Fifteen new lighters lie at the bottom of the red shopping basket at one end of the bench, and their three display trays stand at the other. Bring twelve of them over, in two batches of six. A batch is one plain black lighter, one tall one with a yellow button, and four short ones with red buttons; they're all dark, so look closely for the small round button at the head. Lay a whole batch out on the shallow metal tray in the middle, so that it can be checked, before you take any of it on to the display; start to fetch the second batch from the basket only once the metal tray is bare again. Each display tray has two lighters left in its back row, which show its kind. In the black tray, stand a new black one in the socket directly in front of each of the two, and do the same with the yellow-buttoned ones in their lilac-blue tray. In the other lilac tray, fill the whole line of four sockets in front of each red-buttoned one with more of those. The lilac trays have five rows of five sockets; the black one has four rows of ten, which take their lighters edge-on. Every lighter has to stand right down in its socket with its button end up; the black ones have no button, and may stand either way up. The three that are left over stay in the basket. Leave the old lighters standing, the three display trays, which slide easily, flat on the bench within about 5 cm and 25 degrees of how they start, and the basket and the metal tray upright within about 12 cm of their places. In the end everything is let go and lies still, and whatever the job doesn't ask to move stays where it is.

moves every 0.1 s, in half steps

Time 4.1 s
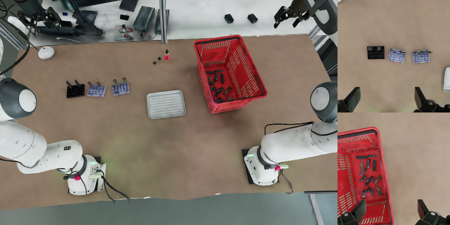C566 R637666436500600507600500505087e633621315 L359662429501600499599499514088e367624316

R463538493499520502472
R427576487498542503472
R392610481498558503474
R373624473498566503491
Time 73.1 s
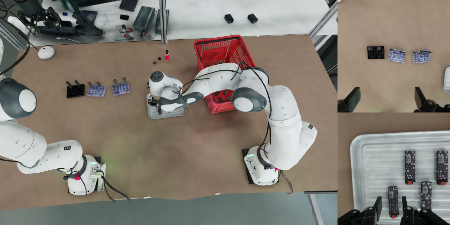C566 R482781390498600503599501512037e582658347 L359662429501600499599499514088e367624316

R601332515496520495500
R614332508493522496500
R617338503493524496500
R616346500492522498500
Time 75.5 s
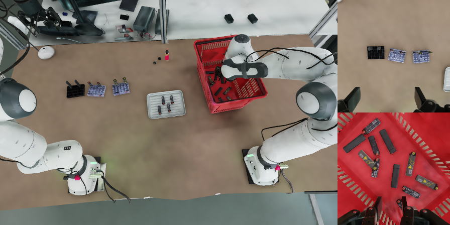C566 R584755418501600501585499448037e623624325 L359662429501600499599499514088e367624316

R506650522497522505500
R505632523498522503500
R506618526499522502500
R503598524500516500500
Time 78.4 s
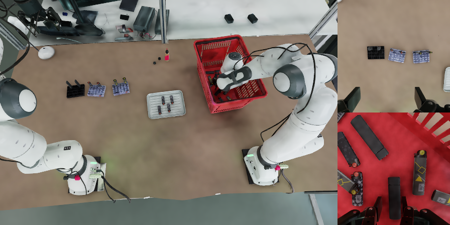C566 R586787422500600500577500436037e618636348 L359662429501600499599499514088e367624316

R507512495
R506514494
R505516496
R504518497
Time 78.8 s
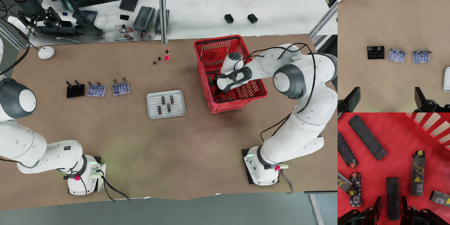C566 R586788421500600499577499436037e618636348 L359662429501600499599499514088e367624316

R503520499
R503520499
R500520500
R499518502
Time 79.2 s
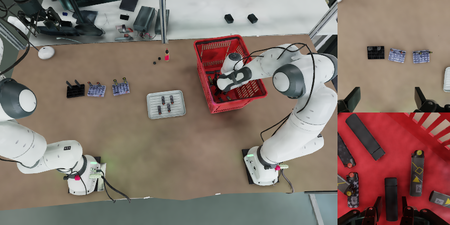C566 R587788421500600499577499436037e618636349 L359662429501600499599499514088e367624316

R499518502
R498516503
R500514504
R500514504
R500514504
R498512503
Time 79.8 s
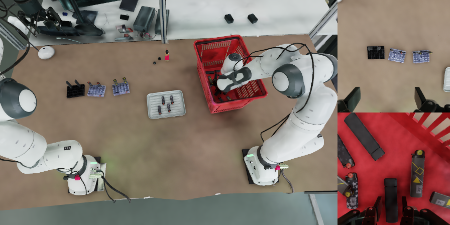C566 R587790421500600499577499436037e618637349 L359662429501600499599499514088e367624316

R499510502
R499504502502500501462
R499500502502500501462
R502496501500500500465
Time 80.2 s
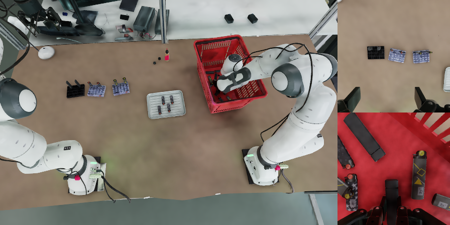C566 R587791421500600500577500436020e618637350 L359662429501600499599499514088e367624316

R501494498500500500479
R502454497500500500479
R502416497500500500479
R502388497
R502368492
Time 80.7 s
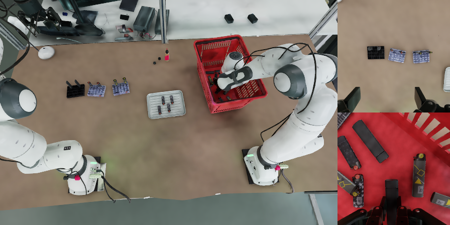C566 R587784423500600501577500436020e619635346 L359662429501600499599499514088e367624316

R501372487
R499386481
R499412477
R498434474
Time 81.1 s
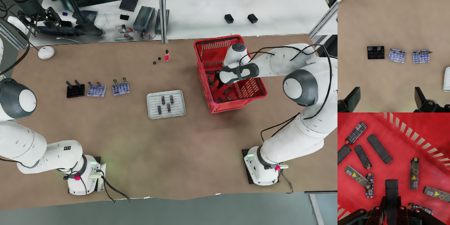C566 R587770424502600502577500436020e621629338 L359662429501600499599499514088e367624316

R498456474495502504490
R497470473495502504490
R497476473494500503490
R494478474494500503490
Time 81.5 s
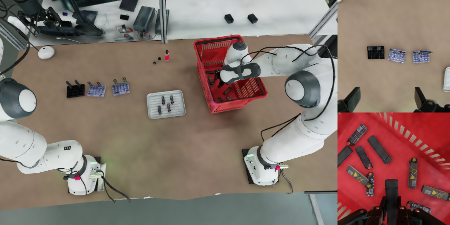C566 R588769424502600502577500436020e621628336 L359662429501600499599499514088e367624316

R495476477494500503490
R495476477495500504490
R495478481495500504490
R499482486
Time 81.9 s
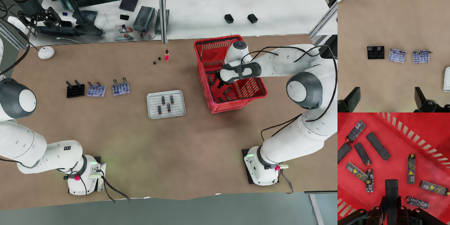C566 R587766422501600500576500435020e622628334 L359662429501600499599499514088e367624316

R503490490
R502498497
hold
R499506502
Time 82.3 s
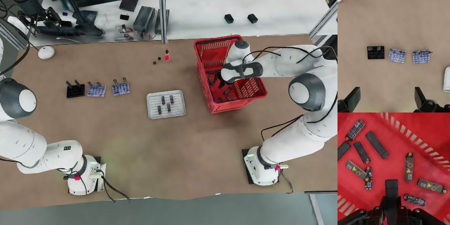C566 R587765420500600500577500436020e622627333 L359662429501600499599499514088e367624316

R498504503
R497504505
R497504505
R497504505
R497504505
R497504505
R497504505
R487454499500492500490
R477404496500484500490
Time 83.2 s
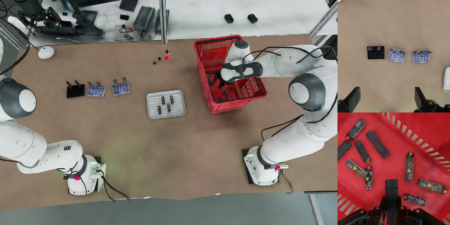C566 R586764420500600499578500438020e622626331 L359662429501600499599499514088e367624316

R465356490500478500490
R461322483500476500490
R455314473503476499490
R450318466503474499490
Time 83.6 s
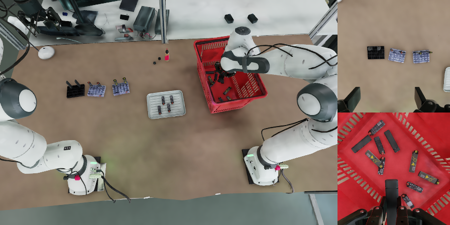C566 R579741419500600499585500448020e624623321 L359662429501600499599499514088e367624316

R435334460501474498490
R424348456500474500490
R401376452500474500490
R387398449498474499490
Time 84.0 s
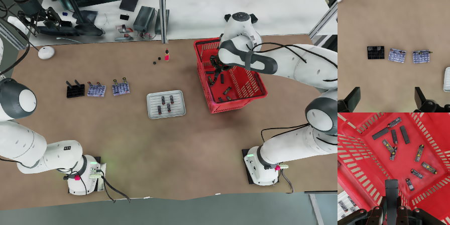C566 R566719413499600500592501460020e625621311 L359662429501600499599499514088e367624316

R372440443499474497490
R361474441499476497490
R362520444499478497490
R363556449497480498490
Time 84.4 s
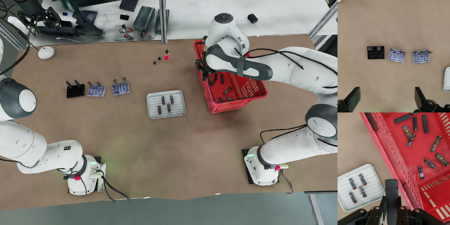C566 R546714401499600500597501476020e622621311 L359662429501600499599499514088e367624316

R376596463497482498490
R386620478499482497490
R405642491502482497490
R420652497505482496490
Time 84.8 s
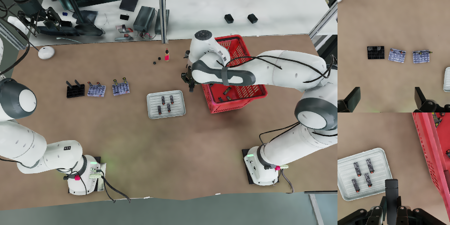C566 R530728394498600497599501488020e616623318 L359662429501600499599499514088e367624316

R434660500505482496490
R442664498506480497490
R447664496506478497490
R450660495506478497490
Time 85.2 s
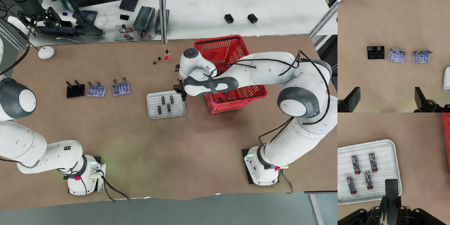C566 R520755391499600496600501501020e607631332 L359662429501600499599499514088e367624316

R455650495506476497490
R459638500505476498490
R468622508505484498490
R478610515505490498490
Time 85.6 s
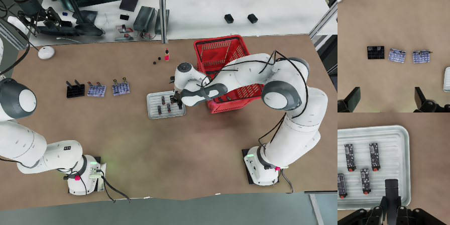C566 R515775388499600495599501511020e599639341 L359662429501600499599499514088e367624316

R486594522508494498490
R490582522508496498490
R491564520508498498490
R492550518508500498490
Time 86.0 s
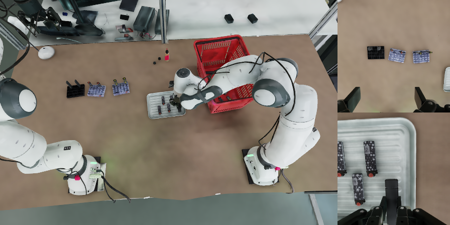C566 R515786388499600495599502513020e595644346 L359662429501600499599499514088e367624316

R493532517508500498490
R493520517508500498490
R494512515509500496490
R494508515509500496490
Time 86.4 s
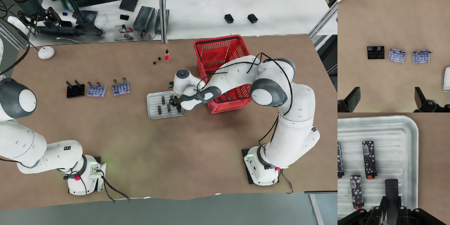C566 R514788389499600495599502513020e594646347 L359662429501600499599499514088e367624316

R497510514509500496490
R498510515509500496490
R499510511506502497490
R496508507
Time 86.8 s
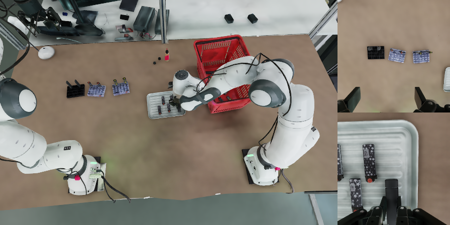C566 R514788390500600497599500514020e593646347 L359662429501600499599499514088e367624316

R495506504
R498502503
hold
hold
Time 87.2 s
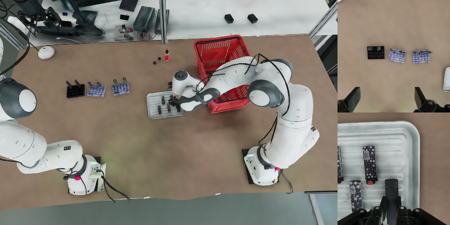C566 R514789391501600498599500513020e593647347 L359662429501600499599499514088e367624316

hold
hold
hold
R501498498500500500514
R501498498500500500509
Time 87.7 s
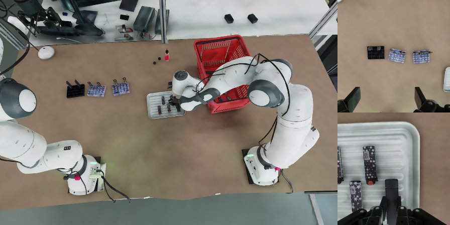C566 R513789391501600498599500513024e593647347 L359662429501600499599499514088e367624316

R501496498500500500509
R501496498
R501482498
R501466498
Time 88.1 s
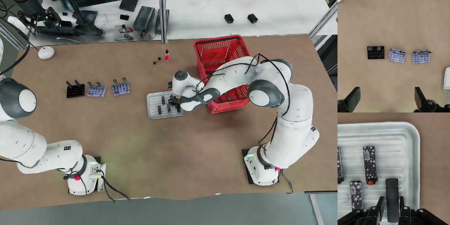C566 R513789391500600499599500513029e593647347 L359662429501600499599499514088e367624316

R513416510
R527370517
R547334526498498499500
R561316529
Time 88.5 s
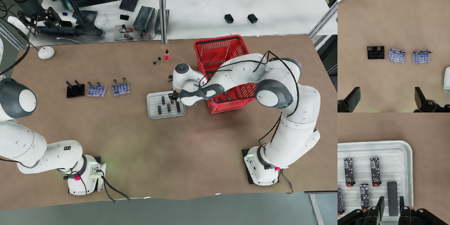C566 R514774397500600501599500511029e598641343 L359662429501600499599499514088e367624316

R570314527496494500500
R572322522496492500500
R572332519496492500500
R570338518495492502500
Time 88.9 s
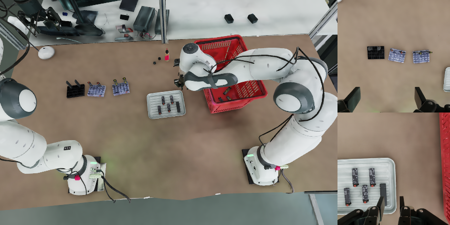C566 R524748405501600504599499512029e608631334 L359662429501600499599499514088e367624316

R569344524495490502500
R568348533494490503500
R578358545494490503500
R584368555494490503500
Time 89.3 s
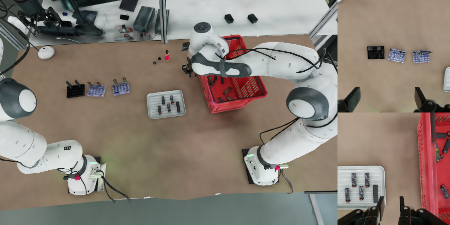C566 R535726414501600506599498514029e614626327 L359662429501600499599499514088e367624316

R596394569491492504500
R604418580491490504500
R609458588492490507500
R609490592492490507500
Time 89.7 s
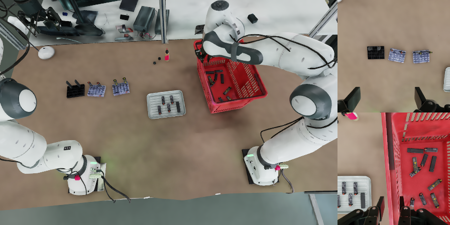C566 R553714429502600507599497515029e618625327 L359662429501600499599499514088e367624316

R601536586492490507500
R587572582492490507500
R561616572493490508500
R542644560493488508500
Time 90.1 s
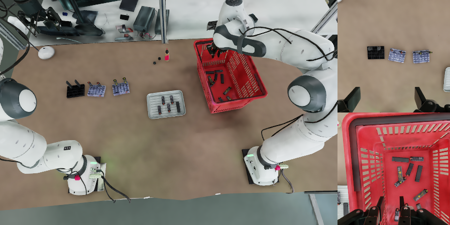C566 R569723442502600506599497516029e620628334 L359662429501600499599499514088e367624316

R527666542496488507500
R520674529497488505500
R518672521498488503500
R520668518499488502500
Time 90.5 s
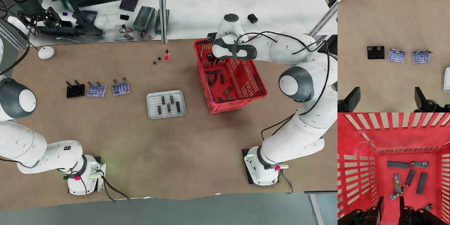C566 R572749448500600505598499518029e619634345 L359662429501600499599499514088e367624316

R516656513499490502500
R513646510499492502500
R509628505499492502500
R505614503499492502500
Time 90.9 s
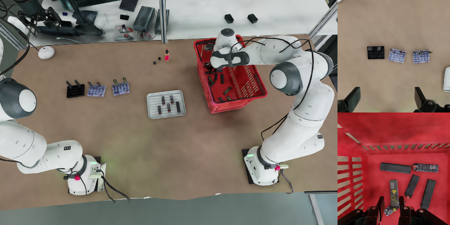C566 R574771449499600505598500519029e618641354 L359662429501600499599499514088e367624316

R502594501499494502500
R500578500
R502560501
R501546503
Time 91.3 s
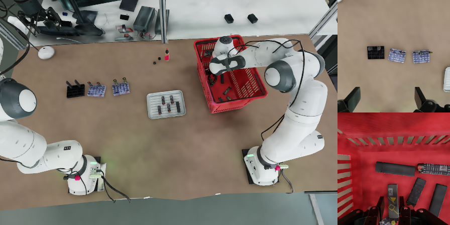C566 R574783449499600505598500520029e617646360 L359662429501600499599499514088e367624316

R501528503
R500514504
R500506504
R500504504
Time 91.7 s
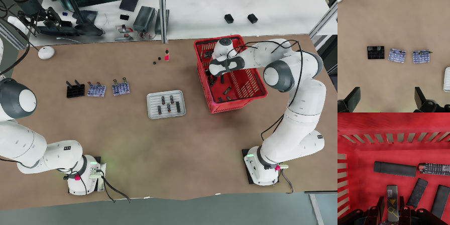C566 R574785448499600505598501520029e617647361 L359662429501600499599499514088e367624316

R500504504
R500504504
R500504504
R500504504
R499504502
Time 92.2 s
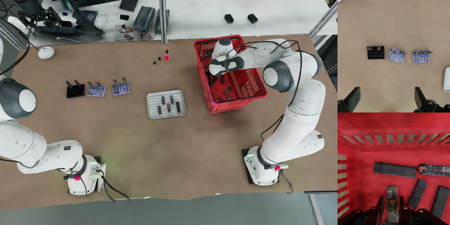C566 R574785449499600505598500520029e616648361 L359662429501600499599499514088e367624316

R499504502
hold
hold
hold
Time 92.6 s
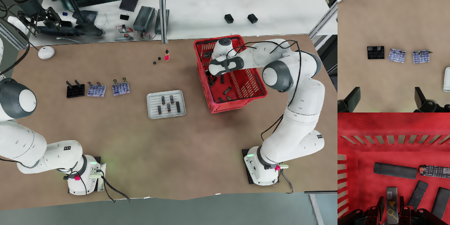C566 R574785449499600505598500521029e616648361 L359662429501600499599499514088e367624316

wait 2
R500502500
R499506502
R499510502
R499514502
R499514502
R499514502
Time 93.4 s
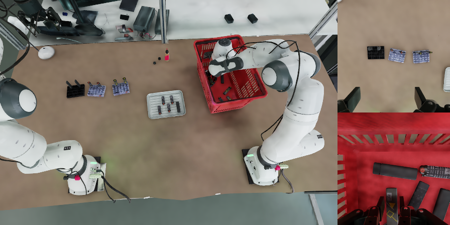C566 R574787449499600505598500521029e616649362 L359662429501600499599499514088e367624316

R499512502
R499510502
R499510502
R499508502
